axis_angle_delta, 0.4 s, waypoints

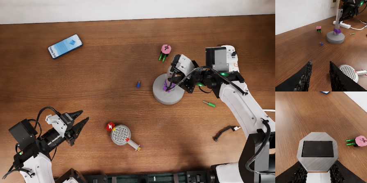R 374 -114 154, 37 68 -64, 89 -46 2, 30. L 226 213 176, 65 -71 -27, -74 -68 0, 33. Camera 33 24 906, 35 0 -94, -4 -100 -1

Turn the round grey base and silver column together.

right position: -0.8 1.9 -0.2; rotation: 0.26 -0.06 0.96 17.7; gripper: 1.6
left position: 0.0 0.0 0.0; rotation: -0.93 -0.11 -0.36 0.1; gripper: 3.4
